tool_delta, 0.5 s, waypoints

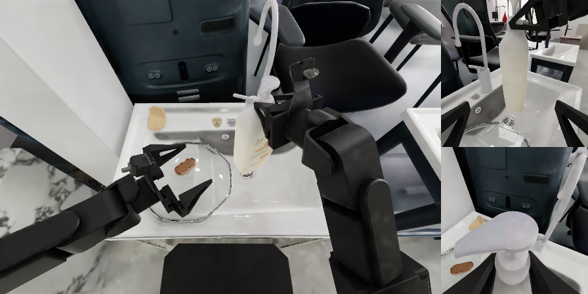R 90 293 274, -43 35 83, 89 -1 46, 35. L -57 371 177, 81 8 58, 59 -1 -81, 100. Base. Camera 568, 0 86 51, 100 0 0

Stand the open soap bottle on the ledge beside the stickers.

R510474494507504498465 L500500500500500500501 B500500500
